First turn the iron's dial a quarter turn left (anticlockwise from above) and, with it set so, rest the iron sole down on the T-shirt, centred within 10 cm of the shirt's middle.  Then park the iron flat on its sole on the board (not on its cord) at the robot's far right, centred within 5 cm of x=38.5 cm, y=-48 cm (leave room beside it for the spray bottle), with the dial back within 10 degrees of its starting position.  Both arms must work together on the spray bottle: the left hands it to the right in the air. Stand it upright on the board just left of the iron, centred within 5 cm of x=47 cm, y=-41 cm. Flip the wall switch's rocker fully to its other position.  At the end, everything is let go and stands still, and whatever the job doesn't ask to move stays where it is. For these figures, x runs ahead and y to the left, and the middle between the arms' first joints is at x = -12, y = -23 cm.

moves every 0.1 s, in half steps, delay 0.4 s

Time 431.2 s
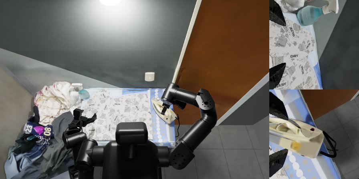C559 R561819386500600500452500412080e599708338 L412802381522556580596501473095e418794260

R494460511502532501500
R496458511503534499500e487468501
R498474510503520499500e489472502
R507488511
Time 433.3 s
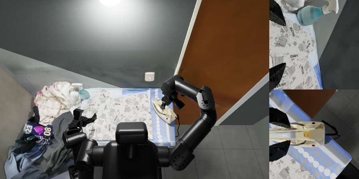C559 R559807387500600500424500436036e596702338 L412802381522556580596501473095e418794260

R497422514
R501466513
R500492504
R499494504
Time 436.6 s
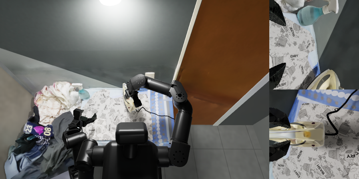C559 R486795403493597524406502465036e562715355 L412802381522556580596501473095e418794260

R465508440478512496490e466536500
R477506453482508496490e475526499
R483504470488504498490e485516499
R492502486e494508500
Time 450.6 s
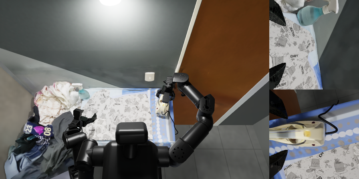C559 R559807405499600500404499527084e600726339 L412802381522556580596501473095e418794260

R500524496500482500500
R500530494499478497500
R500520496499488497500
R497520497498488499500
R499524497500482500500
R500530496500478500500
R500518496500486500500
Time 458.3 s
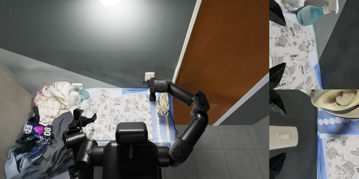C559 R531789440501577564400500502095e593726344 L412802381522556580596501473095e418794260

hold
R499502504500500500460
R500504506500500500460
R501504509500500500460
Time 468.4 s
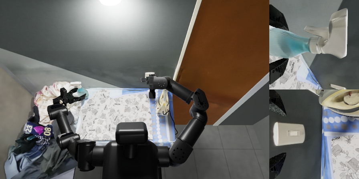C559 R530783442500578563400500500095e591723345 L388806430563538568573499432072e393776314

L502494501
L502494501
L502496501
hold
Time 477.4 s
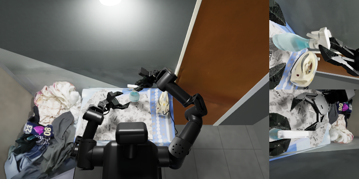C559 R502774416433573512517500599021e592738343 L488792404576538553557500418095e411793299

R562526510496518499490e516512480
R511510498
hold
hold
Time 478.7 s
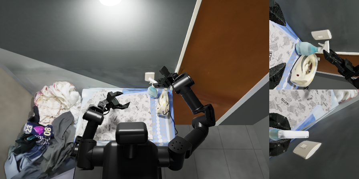C559 R538785431445575538558501581021e601744333 L488792404576538553557500418095e411793299

R502508501
R502508501
R502510501
R502510501
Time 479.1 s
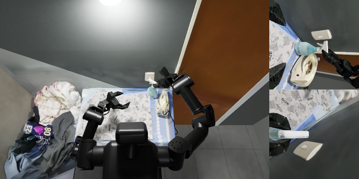C559 R537787431445574538558501582021e601745333 L488792404576538553557500418095e411793299

R502512501
R502512501
R504510500
R504510500
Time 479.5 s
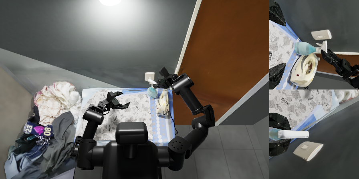C559 R537788431445574538558501582021e601746333 L488792404576538553557500418095e411793299

R504510500
R504510500
R503510499
R503510497
R503510497
R503510497498502499540
R503508497498502499540
R501506496498500499540
R498498499500500500528
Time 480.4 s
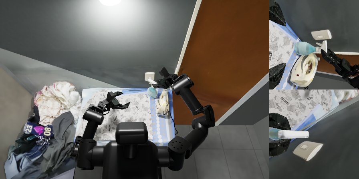C559 R537788431445574538558501582020e601746333 L488792404576538553557500418095e411793299

R499496502502500501515
R499494502502500501507
hold
hold
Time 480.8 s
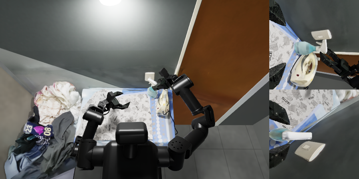C559 R537790431445575538558501581059e601746332 L488792404576538553557500418095e411793299

hold
hold
hold
hold
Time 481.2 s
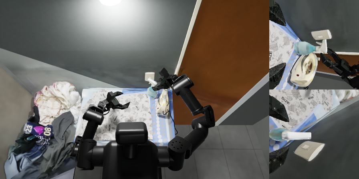C559 R537789431445574539558501581070e602745332 L488792404576538553557500418095e411793299

R515460488
R529418479
R544384480
R549382476
R533426486
R513470499
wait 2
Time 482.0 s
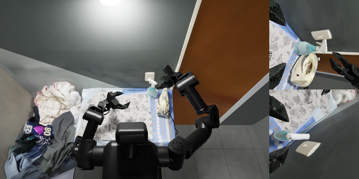C559 R544772425445575537558502581070e606739331 L488792404576538553557500418095e411793299

hold
hold
hold
hold
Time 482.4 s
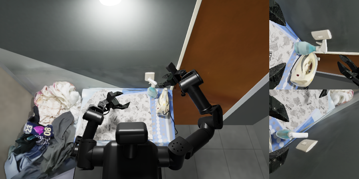C559 R546768425445574539558501581070e607736329 L488792404576538553557500418095e411793299

hold
hold
hold
hold
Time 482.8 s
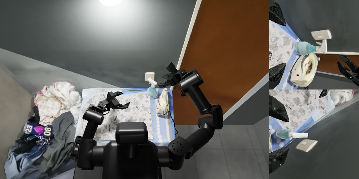C559 R546768425445574539558501581070e607736329 L488792404576538553557500418095e411793299

hold
hold
hold
hold
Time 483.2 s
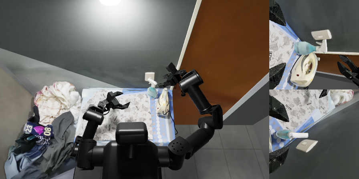C559 R546768425445574539558501581070e607736329 L488792404576538553557500418095e411793299

done
